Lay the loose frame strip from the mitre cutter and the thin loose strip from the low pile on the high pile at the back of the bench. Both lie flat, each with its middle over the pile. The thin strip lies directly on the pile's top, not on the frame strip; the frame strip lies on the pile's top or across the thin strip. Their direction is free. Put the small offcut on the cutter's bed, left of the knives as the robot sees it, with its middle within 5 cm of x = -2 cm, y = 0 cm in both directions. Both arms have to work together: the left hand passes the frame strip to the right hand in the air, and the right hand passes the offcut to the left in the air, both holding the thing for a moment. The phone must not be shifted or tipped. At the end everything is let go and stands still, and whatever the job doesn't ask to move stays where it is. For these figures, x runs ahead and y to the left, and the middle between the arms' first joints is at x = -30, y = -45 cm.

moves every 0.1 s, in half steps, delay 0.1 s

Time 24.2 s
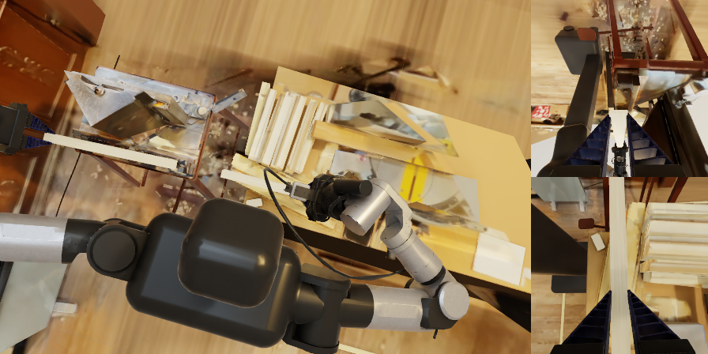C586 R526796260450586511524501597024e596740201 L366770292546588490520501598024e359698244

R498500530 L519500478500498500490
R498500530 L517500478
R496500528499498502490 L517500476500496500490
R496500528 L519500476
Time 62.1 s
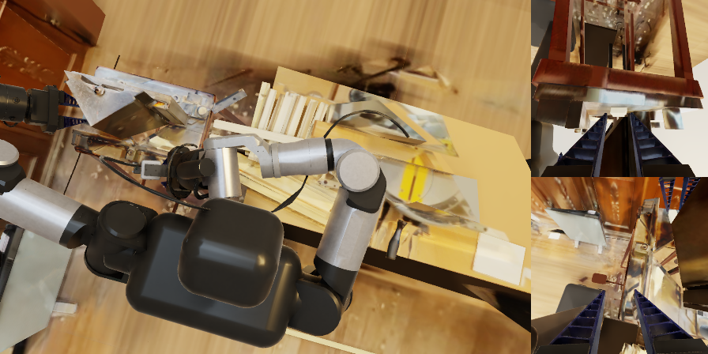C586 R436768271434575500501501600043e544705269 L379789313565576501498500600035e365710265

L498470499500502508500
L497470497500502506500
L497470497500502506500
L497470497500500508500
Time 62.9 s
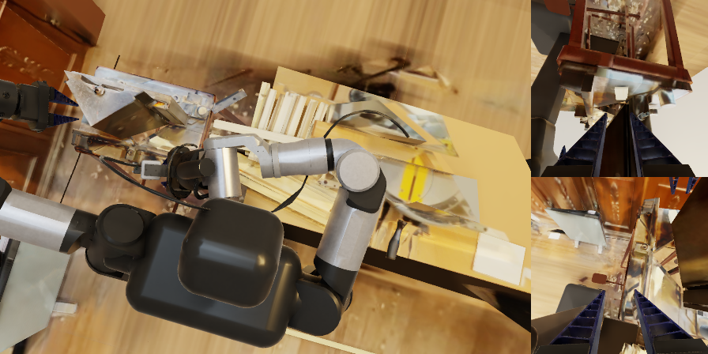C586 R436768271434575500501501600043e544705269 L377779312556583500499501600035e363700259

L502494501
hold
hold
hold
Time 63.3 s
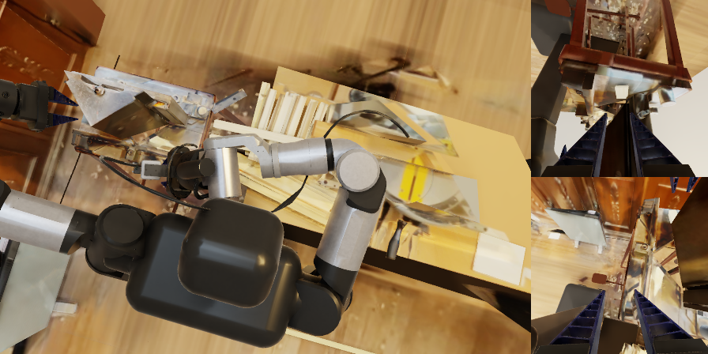C586 R436768271434575500501501600043e544705269 L377778312556583500499501600035e363700258

hold
hold
hold
hold
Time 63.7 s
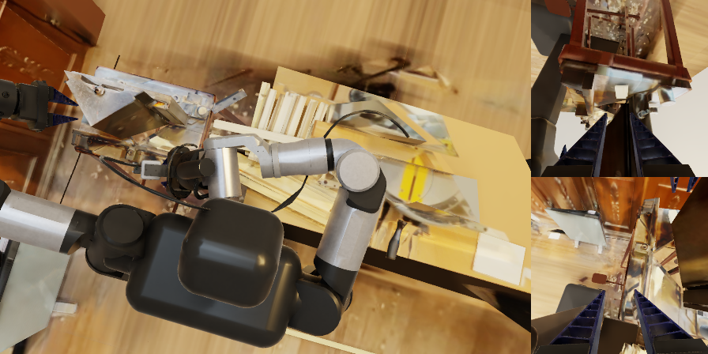C586 R436768271434575500501501600043e544705269 L377778312556583500499500600035e363700258

hold
hold
hold
hold
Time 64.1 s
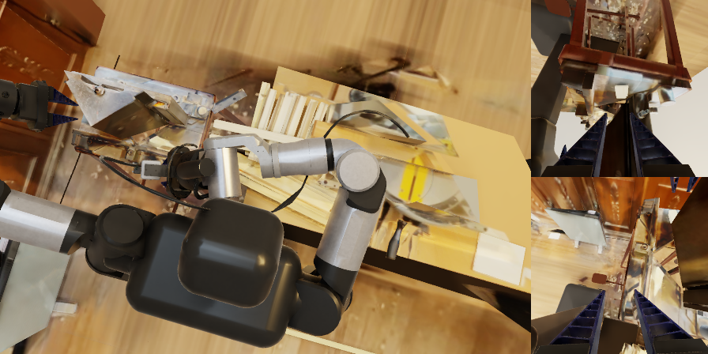C586 R436768271434575500501501600043e544705269 L377778312556583500499500600035e363700258

hold
hold
hold
hold
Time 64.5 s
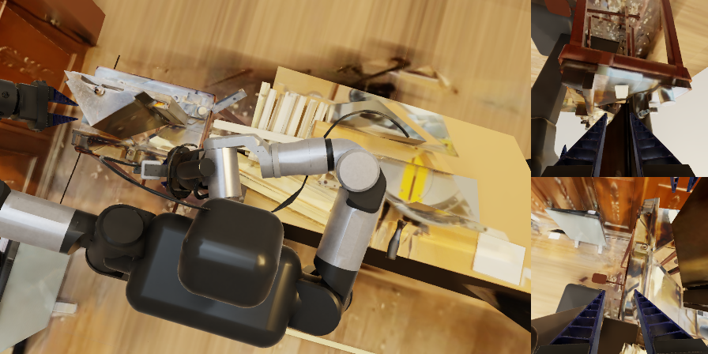C586 R436768271434575500501501600043e544705269 L377778312556583500499500600035e363700258

done
